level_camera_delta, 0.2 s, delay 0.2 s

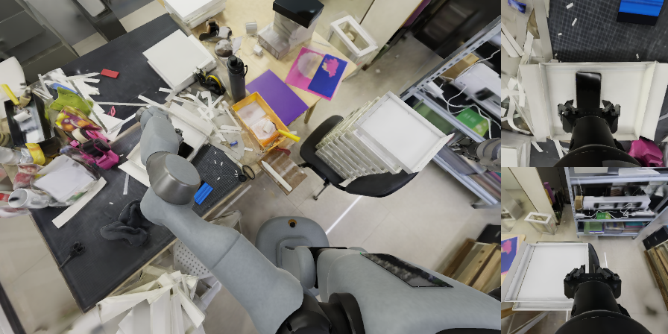R 787 651 243, 40 85 35, 67 0 -74, 24. L -383 842 335, -18 98 11, -54 0 -84, 91. Camera 872, 0 97 25, 100 0 0

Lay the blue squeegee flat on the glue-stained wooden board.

R500500500500500500501 L508450482501489497502
